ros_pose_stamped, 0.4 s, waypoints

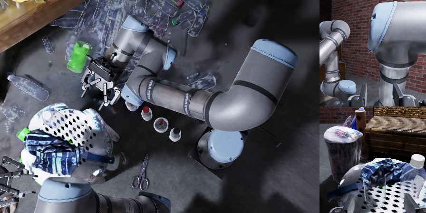R 440 -71 586, 0 86 -50, 100 0 -1, 72. L 372 215 789, -84 -53 8, -53 85 5, 40. Camera 91 15 1844, 12 -17 -98, -80 -60 0
right_pose: {position: {x: 0.4400, y: -0.0709, z: 0.5864}, orientation: {x: -0.613, y: -0.612, z: -0.351, w: 0.355}}
right_gripper: {position: 0.0723}
left_pose: {position: {x: 0.3719, y: 0.2149, z: 0.7886}, orientation: {x: 0.206, y: -0.647, z: 0.186, w: 0.710}}
left_gripper: {position: 0.0399}

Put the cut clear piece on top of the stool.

right_pose: {position: {x: 0.4400, y: -0.0709, z: 0.5884}, orientation: {x: -0.613, y: -0.612, z: -0.352, w: 0.354}}
right_gripper: {position: 0.0720}
left_pose: {position: {x: 0.3719, y: 0.2149, z: 0.7887}, orientation: {x: 0.206, y: -0.647, z: 0.186, w: 0.710}}
left_gripper: {position: 0.0405}
